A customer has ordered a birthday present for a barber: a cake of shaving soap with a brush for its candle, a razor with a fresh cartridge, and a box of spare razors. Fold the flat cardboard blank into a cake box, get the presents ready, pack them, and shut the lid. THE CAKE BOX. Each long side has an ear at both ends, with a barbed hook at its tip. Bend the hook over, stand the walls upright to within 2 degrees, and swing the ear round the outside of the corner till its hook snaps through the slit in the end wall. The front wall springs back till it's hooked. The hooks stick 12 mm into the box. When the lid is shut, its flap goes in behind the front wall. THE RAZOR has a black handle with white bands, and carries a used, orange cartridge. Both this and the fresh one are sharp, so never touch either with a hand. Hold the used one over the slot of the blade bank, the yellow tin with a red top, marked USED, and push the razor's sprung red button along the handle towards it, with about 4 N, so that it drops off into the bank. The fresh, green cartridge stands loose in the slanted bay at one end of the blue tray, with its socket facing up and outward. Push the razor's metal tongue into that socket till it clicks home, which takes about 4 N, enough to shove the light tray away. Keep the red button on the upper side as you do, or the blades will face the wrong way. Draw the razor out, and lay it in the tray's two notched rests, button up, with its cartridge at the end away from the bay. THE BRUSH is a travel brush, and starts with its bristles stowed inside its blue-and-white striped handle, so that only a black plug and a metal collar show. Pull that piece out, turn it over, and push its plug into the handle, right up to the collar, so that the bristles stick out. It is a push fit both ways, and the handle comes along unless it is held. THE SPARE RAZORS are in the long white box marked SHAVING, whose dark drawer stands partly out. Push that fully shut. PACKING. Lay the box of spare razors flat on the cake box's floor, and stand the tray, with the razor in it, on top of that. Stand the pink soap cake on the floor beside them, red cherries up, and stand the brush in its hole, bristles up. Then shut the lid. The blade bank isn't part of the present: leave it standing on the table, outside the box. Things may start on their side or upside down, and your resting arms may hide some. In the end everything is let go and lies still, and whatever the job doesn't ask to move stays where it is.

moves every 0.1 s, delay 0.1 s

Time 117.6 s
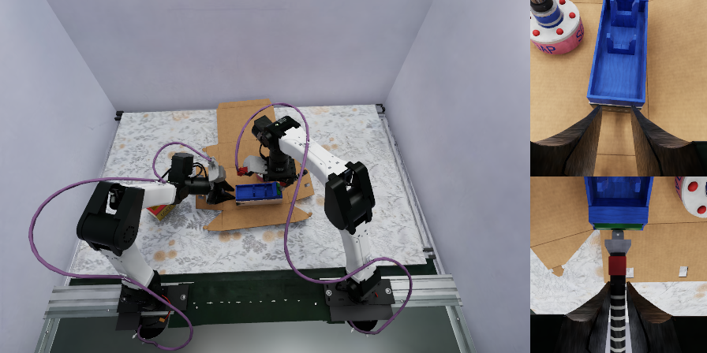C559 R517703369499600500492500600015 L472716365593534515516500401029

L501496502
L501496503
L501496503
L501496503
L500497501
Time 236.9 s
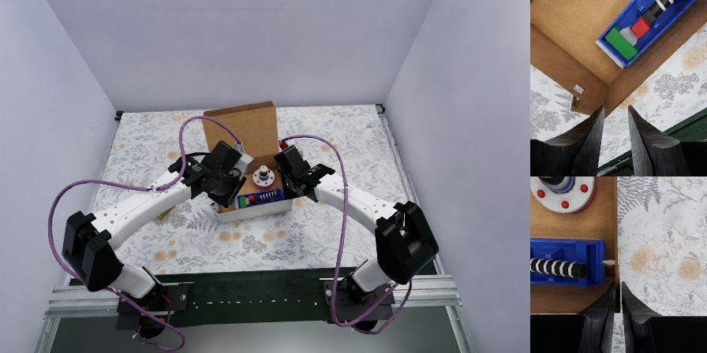C559 R518706362489583555598499521005 L471695348525590536582500443023

L465499505510440497500
L466507502509447498500
L468512500509453499500
L474512499507466500500
L478510497505476502500
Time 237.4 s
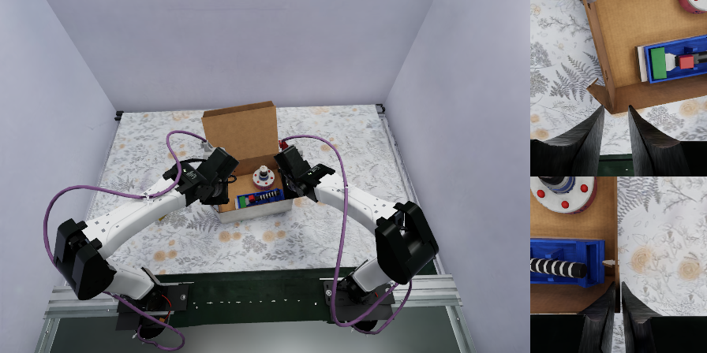C559 R518706362489583555598499521005 L462693350501585552600499501023

L483505498504485502500
L486503498503490502500
L487504497502493503500
L489504497501494503500
L489503497501495503500
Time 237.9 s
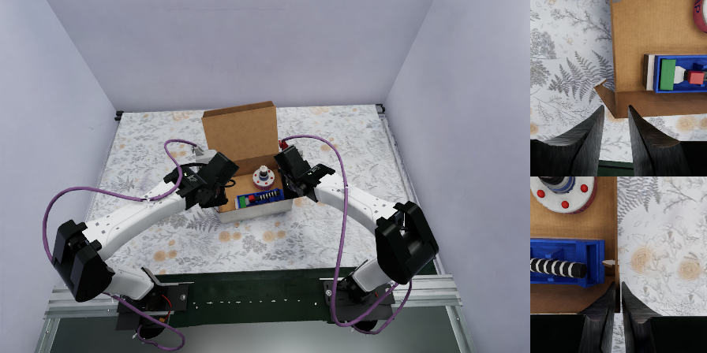C559 R518706362489583555598499521005 L459695350492583555598497518023

L490503497501496504500
L490503497500497504500
L493502497500498503500
L495501498
L497501498
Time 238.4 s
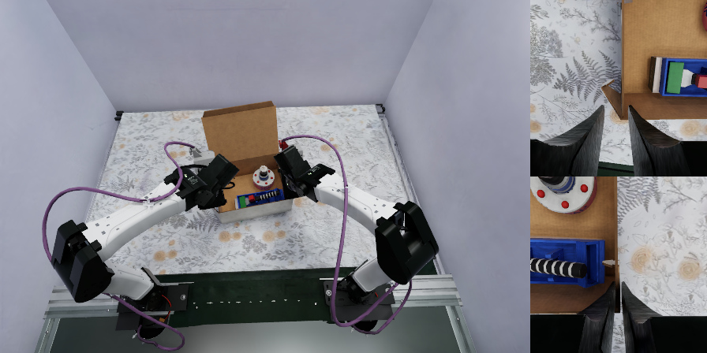C559 R518706362489583555598499521005 L457696349488583555598500522023

hold
hold
hold
hold
L502504500501500499525
L502507500502500498524
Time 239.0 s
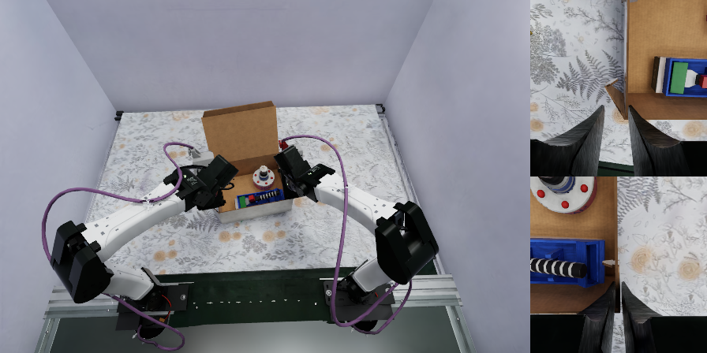C559 R518706362489583555598499521005 L457696349487582555598500522023

L501511499502500498518
L502510501503500497500
L504510504502500497500
L506511505501500499500
L507512507499500500500
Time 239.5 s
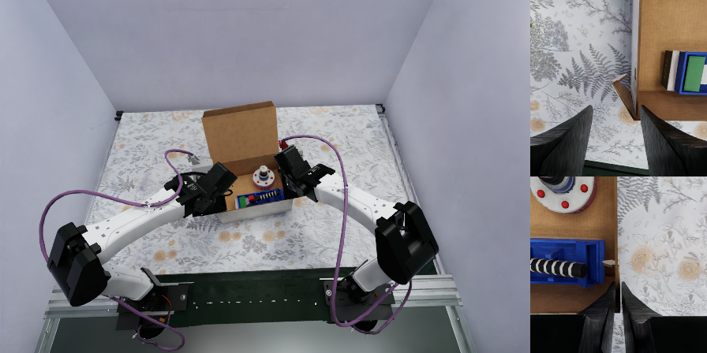C559 R518706362489583555598499521005 L455701346486583554598502522047

L507515507498500501500
L506515506
L506510505
L509505508502500498500
L513503510503500496500
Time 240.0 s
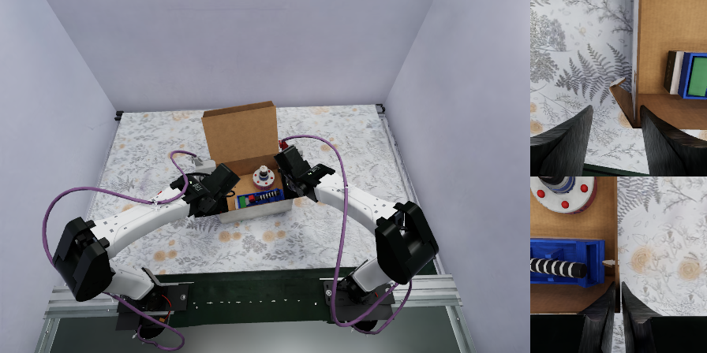C559 R518706362489583555598499521005 L455704347484584552598505522047

L515503512504500496500
L516504512504500495500
L514504510503500497500
L511504508502500497500
L508504506
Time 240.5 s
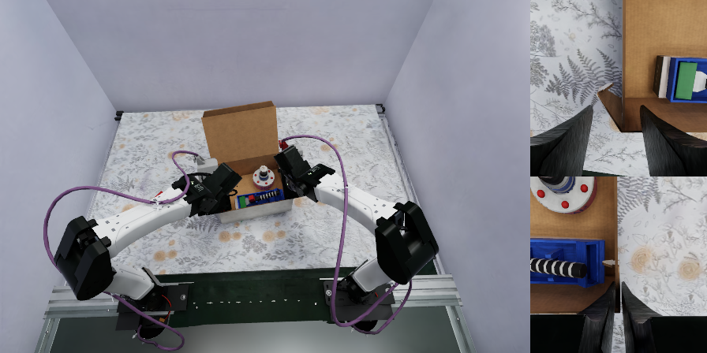C559 R518706362489583555598499521005 L458704349487583555598501521047

L506503506
L506503506
L505503505
L505503505
L503502504
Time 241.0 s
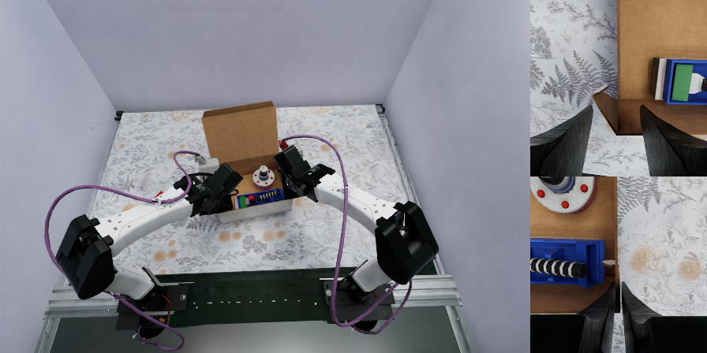C559 R518706362489583555598499521005 L459705349488582555598500521047

L502501502
hold
hold
L500499501500500500460
L500499501500500500460
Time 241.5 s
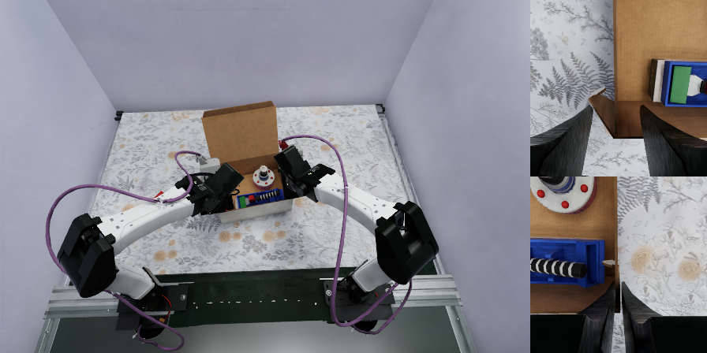C559 R518706362489583555598499521005 L460705350488582556598500521042

L499499500500500500463
L501499500499500499492
hold
hold
hold
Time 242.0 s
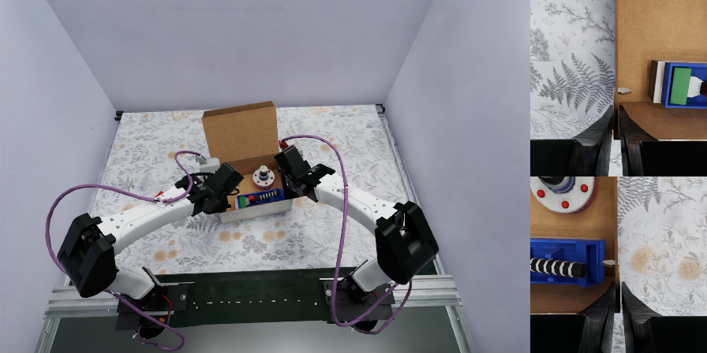C559 R518706362489583555598499521005 L459705350488582556598500522005

hold
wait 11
L500499499500500500540
L500499499500500500540
L500499500501500500539
L499500502502500500508
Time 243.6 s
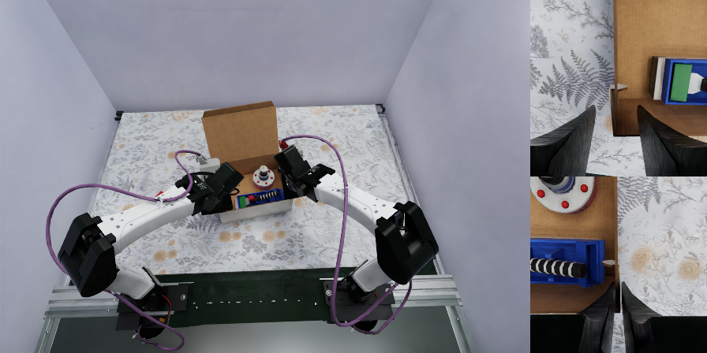C559 R518706362489583555598499521005 L460705349488583554598500521043

L499499502502500501505
L499499502
L499500502
L498500502
L494487498500499502500
L490475493497500504500
L496453496495498498500
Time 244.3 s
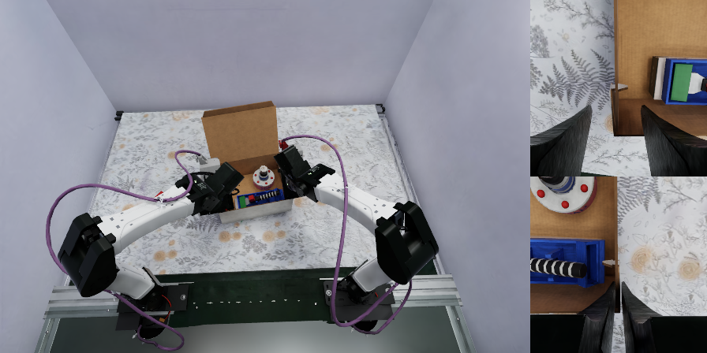C559 R518706362489583555598499521005 L459704349488584554598501521049

L503436500494496490500
L512437513491489475500
L517449522486482463500
L516465526481479458500
L520476528478478456500
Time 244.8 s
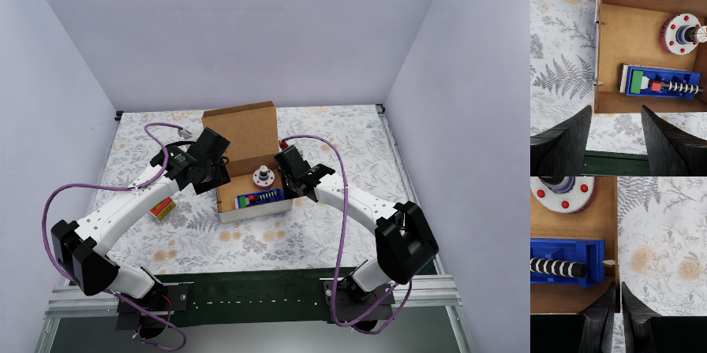C559 R518706362489583555598499521005 L461680358502585553592477533049

L520477528478481454500
L519472529479482452500
L512463532481483450500
L507456535482483449500
L498450538484485447500
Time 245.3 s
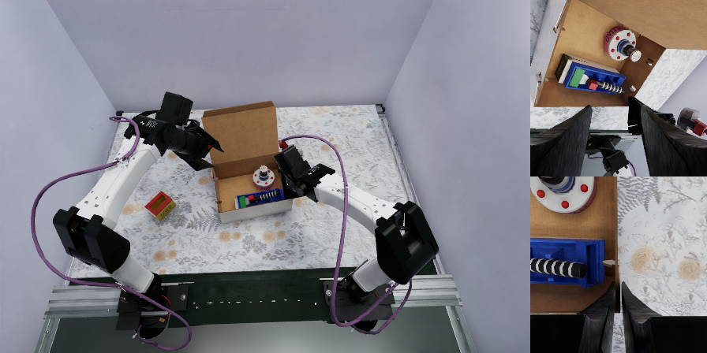C559 R518706362489583555598499521005 L461672372528585544560449561049

L491445542486486446500
L481441547490487446500
L475439551494488447500
L480461546497490456500
L486483540499493464500
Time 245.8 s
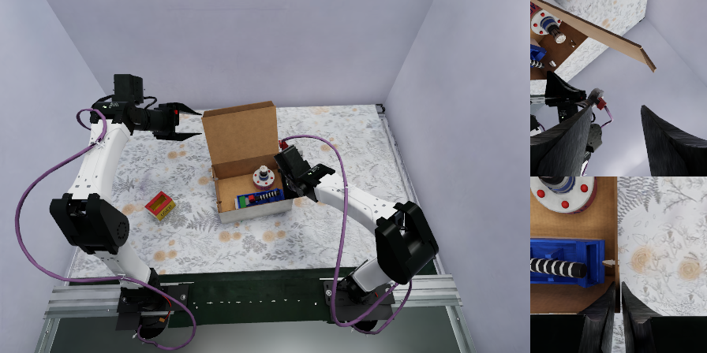C559 R518706362489583555598499521005 L447655392561562548501438578049

L505502527499498477500
L519514517498503485500
L525514514499504491500
L530513511500505493500
L528513509499505494500
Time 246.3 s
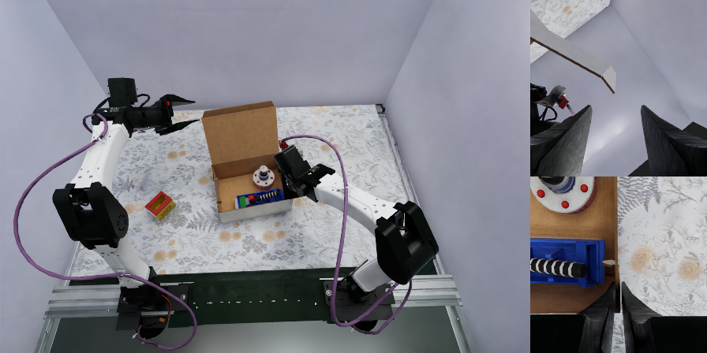C559 R518706362489583555598499521005 L445656402568550554482440578049

L524514509499504495500
L518514508498503496500
L514513506498503497500
L511510503498503497500
L509509502499503498500
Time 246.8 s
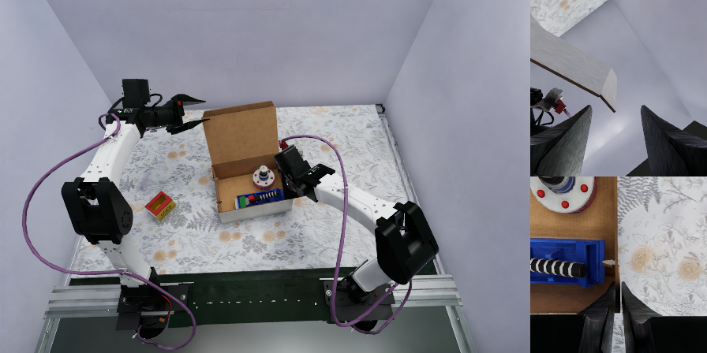C559 R518706362489583555598499521005 L452659405571548552483440578049

L508507501499502498500
L507506500499502498500
L507506500499503498500
L507506499499503497500
L507506499499503497500
